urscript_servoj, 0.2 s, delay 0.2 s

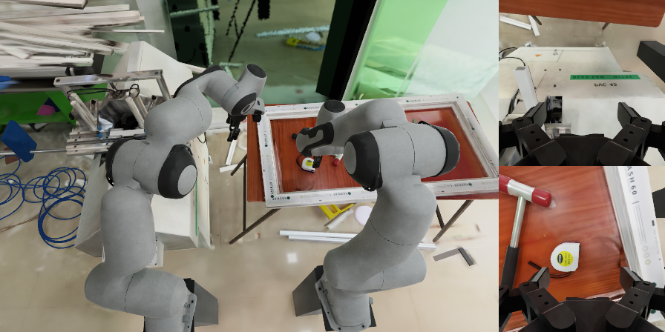R joints -1 17 1 -137 0 153 63, 498 -307 152, -1 1 -100, -95 32 2, 85. L joints -16 34 -17 -89 28 109 3, 600 51 257, -1 35 -94, -100 0 1, 85. Camera -116 11 1231, 49 -2 -87, -9 -100 -2
servoj([-0.0236, 0.2888, 0.0208, -2.3915, 0.0013, 2.6688, 1.1075]) # right
rq_move(0) # right
servoj([-0.2736, 0.5931, -0.2885, -1.5613, 0.4889, 1.9008, 0.0447]) # left
rq_move(0) # left

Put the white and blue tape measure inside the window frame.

servoj([-0.0034, 0.4130, 0.0020, -2.3025, -0.0078, 2.7113, 1.1574]) # right
servoj([-0.3632, 0.8072, -0.2553, -1.2420, 0.5222, 1.7661, 0.0481]) # left
